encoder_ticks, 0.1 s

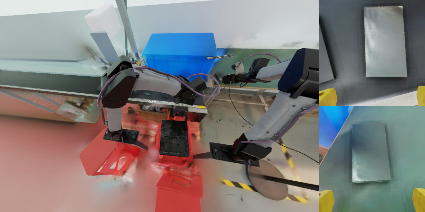R joints -16 125 77 0 -27 -27, 529 -378 22, 70 28 -66, 38 -92 1, 71. L joints -60 116 80 -32 -23 -41, 285 -53 47, 51 -11 -85, -24 -97 -2, 72. Camera -81 11 546, 49 16 -86, 17 -98 -8
1871,3473,2924,2052,1738,1736,71,1366,3370,2964,1688,1788,1584,72

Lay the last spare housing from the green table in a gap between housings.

1861,3494,2949,2048,1694,1721,72,1370,3384,2995,1687,1774,1582,73
